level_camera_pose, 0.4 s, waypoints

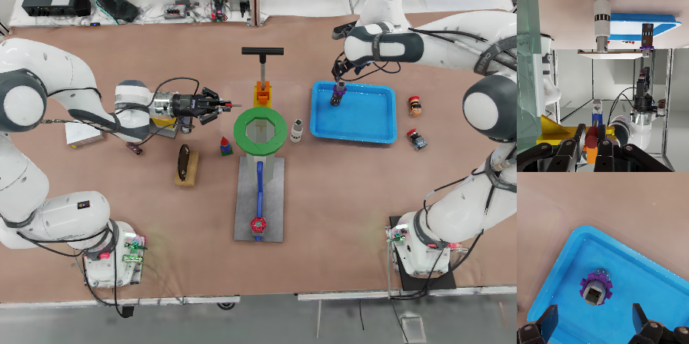R 306 948 743, -6 100 1, 90 5 43, 78. L -117 882 582, 100 0 -2, 2 0 100, 14. Camera 1120, -2 93 37, 100 2 0
R576737436494600501590505543078 L471720395600500498502500600014

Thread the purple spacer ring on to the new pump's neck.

R574736436500600500594500535078 L471720395600500498502501600000
